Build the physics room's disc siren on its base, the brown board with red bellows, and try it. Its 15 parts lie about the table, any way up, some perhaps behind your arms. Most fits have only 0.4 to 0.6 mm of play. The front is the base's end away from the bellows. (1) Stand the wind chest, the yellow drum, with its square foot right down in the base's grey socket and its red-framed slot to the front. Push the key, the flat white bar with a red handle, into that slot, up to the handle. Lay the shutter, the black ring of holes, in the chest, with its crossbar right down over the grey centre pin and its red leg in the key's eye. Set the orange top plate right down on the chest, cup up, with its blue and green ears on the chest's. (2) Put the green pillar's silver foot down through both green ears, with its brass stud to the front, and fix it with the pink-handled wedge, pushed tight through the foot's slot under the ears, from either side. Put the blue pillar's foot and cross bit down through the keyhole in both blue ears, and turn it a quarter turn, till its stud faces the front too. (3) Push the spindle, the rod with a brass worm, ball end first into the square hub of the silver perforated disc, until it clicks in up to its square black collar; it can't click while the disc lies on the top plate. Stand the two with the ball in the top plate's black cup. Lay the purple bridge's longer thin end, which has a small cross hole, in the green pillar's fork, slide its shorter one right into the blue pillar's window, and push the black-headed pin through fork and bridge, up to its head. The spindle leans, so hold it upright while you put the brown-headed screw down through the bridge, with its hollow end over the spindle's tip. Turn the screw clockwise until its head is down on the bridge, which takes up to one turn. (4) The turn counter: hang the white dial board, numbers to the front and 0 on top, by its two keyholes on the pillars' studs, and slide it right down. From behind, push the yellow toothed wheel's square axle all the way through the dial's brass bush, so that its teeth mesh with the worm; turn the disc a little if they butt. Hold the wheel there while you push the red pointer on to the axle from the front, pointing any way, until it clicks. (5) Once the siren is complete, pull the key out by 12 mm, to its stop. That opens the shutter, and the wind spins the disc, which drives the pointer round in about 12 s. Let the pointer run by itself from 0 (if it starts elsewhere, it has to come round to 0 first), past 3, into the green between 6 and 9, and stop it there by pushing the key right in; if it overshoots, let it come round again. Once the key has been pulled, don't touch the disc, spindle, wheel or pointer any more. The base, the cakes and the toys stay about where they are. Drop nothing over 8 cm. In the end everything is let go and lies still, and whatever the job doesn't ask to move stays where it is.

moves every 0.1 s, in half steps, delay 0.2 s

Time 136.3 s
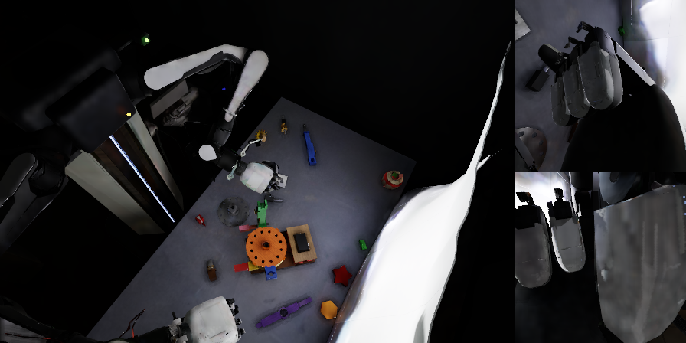C561 R478683253497599513404501473021 L516718372527592529582494443032

L561492565500470500500
L561490565498470500500
L559488563496472499500
L559488563496472499500
L560488567498470500500
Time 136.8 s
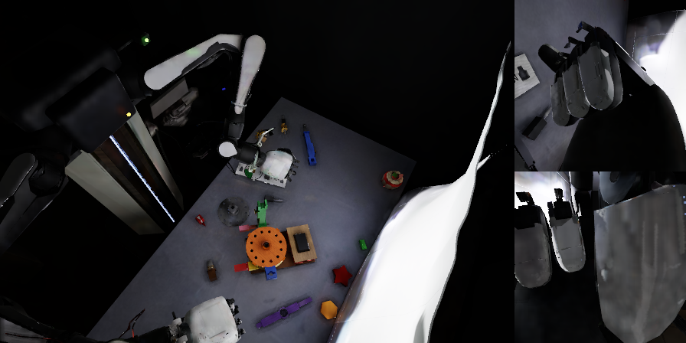C561 R478683253497599513404501473021 L528719385517593532593496462032

L557488564498472500500
L557494562496472501500
L557500564496472501500
L555502564498472502500
L553508564498472502500
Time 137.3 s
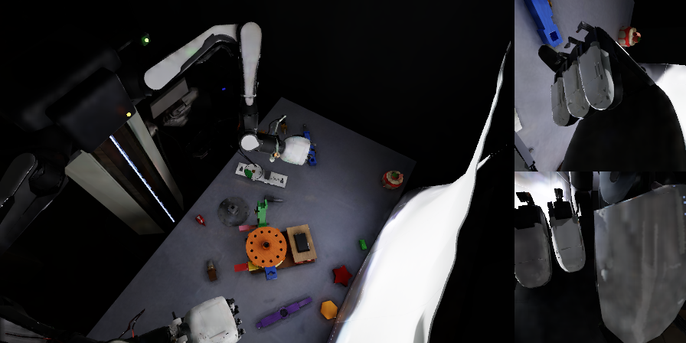C561 R478683253497599513404501473021 L538719397509595531598497482032

L549512556496476501500
L540512548498480502500
L529510535500486502500
L524510528500488500500
L517512522500490502500
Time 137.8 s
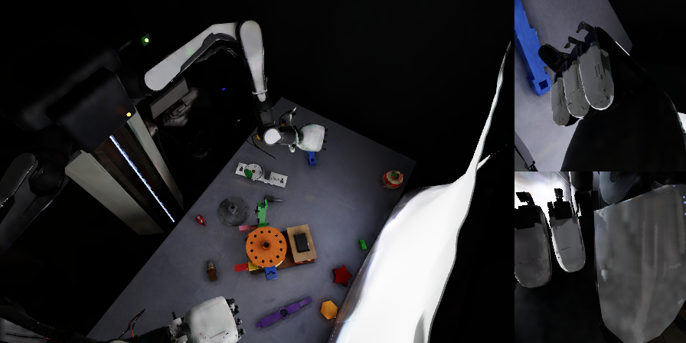C561 R478683253497599513404501473021 L549721409501595530600498501032

L514512520500492502500
L513510515
L509508512500496500500
L508508512500494502500
L508508512
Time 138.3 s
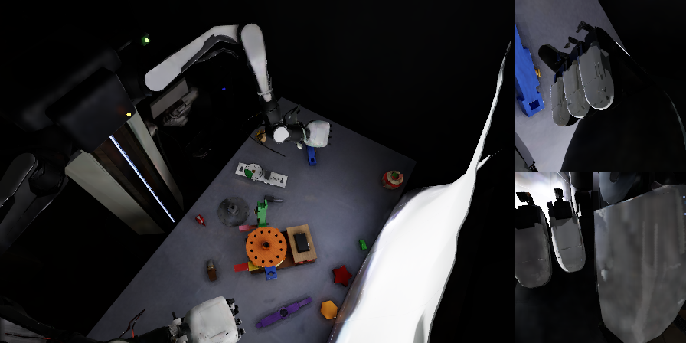C561 R478683253497599513404501473021 L552723413499596529600499506032

L508508512500496502500
L508506512500496500500
L505504507
L501502504
hold
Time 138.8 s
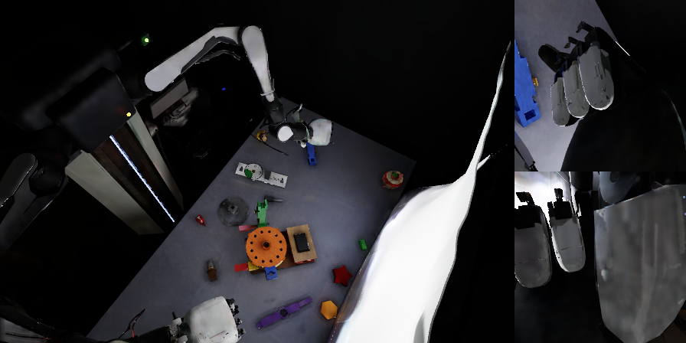C561 R478683253497599513404501473021 L554724415498596528600499510032

hold
L499520506
L498540508
L496546509
L494544507
L495534505
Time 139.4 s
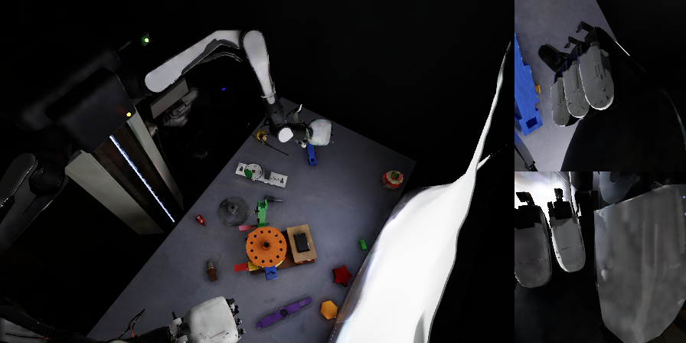C561 R478683253497599513404501473021 L554729417498596528599499511032

L497526503
L498514500
L498506500
L500502500500500502467
L502500502500500502467
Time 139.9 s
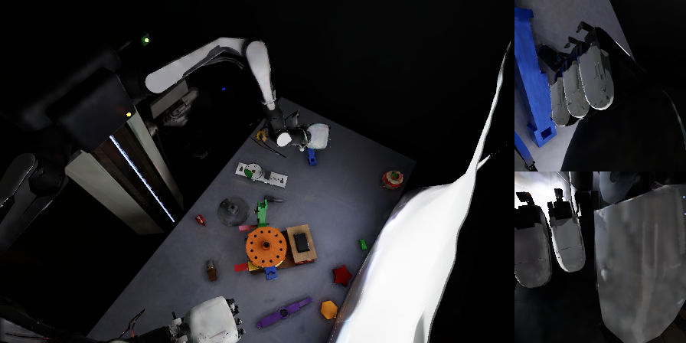C561 R478683253497599513404501473021 L553734417497596528599500510027

L502500502500500500479
L502498500500500500488
L500498502502500500488
L500500502500500500488
L500486500
L500474500
L504458501
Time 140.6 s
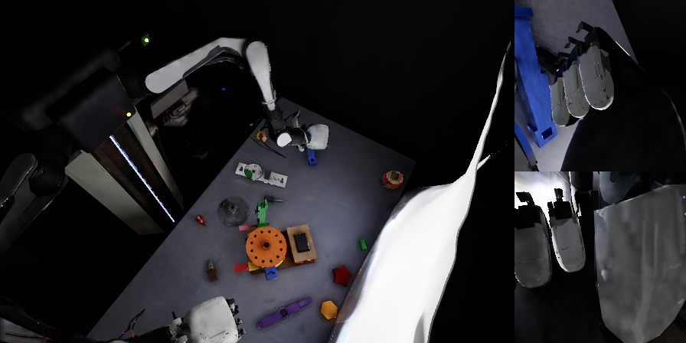C561 R478683253497599513404501473021 L553733417496596528600501510016

L506450501
L505464503
L505480503
L503492503
L500496500
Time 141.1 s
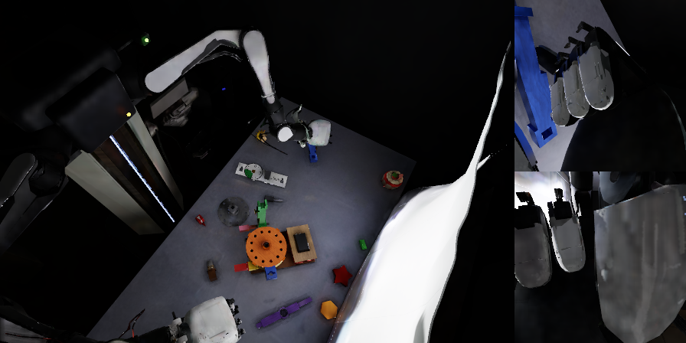C561 R478683253497599513404501473021 L553727417497596528600501510016

hold
hold
hold
hold
hold
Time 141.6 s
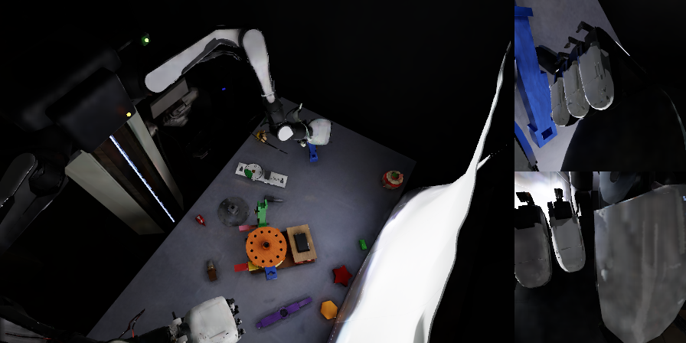C561 R478682254497599515404502472022 L553726417496596527600501510016

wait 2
R503492515515498499512 L489490485497502503490
R505486532529498500512 L478482472494506509490
R504486536533498501510 L467472457489508514490
R503490530529498500508 L460464452486510515490
R502490525525498500506 L463462455486510515490
R502492525524498501506 L463460457486510515490
R502490527524498501505 L461458454484508515490
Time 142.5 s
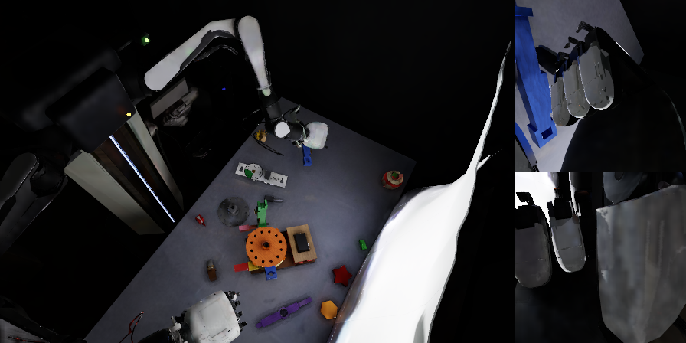C561 R479678262498593538405509472028 L545721407487597522599513501016

R502492527524498501505 L458456449484508517490
R502496517515500499505 L473470467488506509490
R503498515515500499505 L475472466486504509490
R501492523522500501505 L465466463489508514490
R502490527526498502505 L459460447482510516490
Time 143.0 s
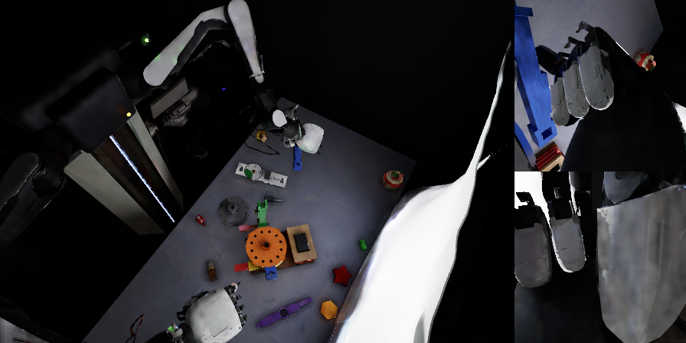C561 R480675269498583556405516473028 L536712397476596515596526491016

R500496516514498501505 L472472463485506511490
R502498519514498501505 L473470465487506511490
R502492525523498499505 L468464462489510514490
R503492531527498500505 L461458448482510516490
R500498518514498501505 L472472463485506511490
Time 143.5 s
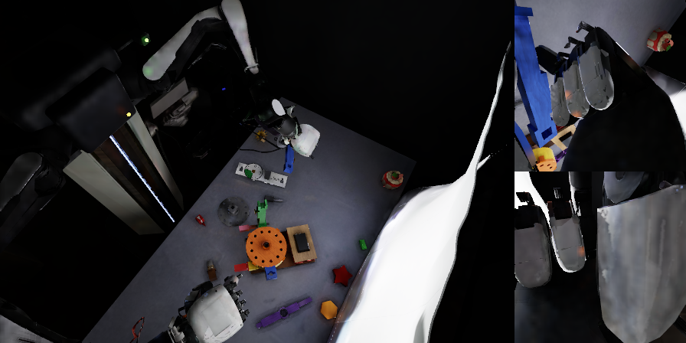C561 R481673274498572569405521476029 L529705389467594509592534481016

R500498518514498501500 L474470463487506511490
R502492525522498501500 L468462460489510514490
R503492531526498502500 L461456446482510516490
R501500521514498501500 L473470459487508511490
R501498521515498499500 L474470459489508512490
